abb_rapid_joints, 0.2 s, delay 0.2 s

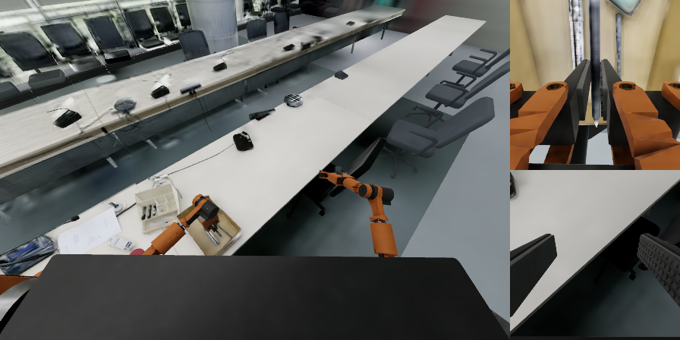R joints 112 -78 -85 -77 17 52 -8, 625 -395 297, 76 1 -65, -2 -100 -3, 73. L joints -92 -95 126 -82 2 86 -84, 376 224 108, 0 -1 -100, 73 -68 0, 9. Torso joints 240. Base. Camera 58 0 1043, 61 0 -79, 1 -100 0
T_ROB_R: MoveAbsJ [112.2,-77.6,-85.4,-77.2,17.3,51.9,-7.6], vmax, fine, tool0;
T_ROB_R: g_MoveTo 72.6;
T_ROB_L: MoveAbsJ [-92.3,-95.2,126.4,-81.6,2.4,86.4,-83.9], vmax, fine, tool0;
T_ROB_L: g_MoveTo 9.0;
Set_torso [240.0];
Set_base [0.0,0.0,0.0];

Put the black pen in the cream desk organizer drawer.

T_ROB_L: MoveAbsJ [-92.0,-92.7,120.8,-83.6,1.2,86.2,-87.0], vmax, fine, tool0;
T_ROB_L: g_MoveTo 0.0;
Set_base [-0.3,0.0,0.0];
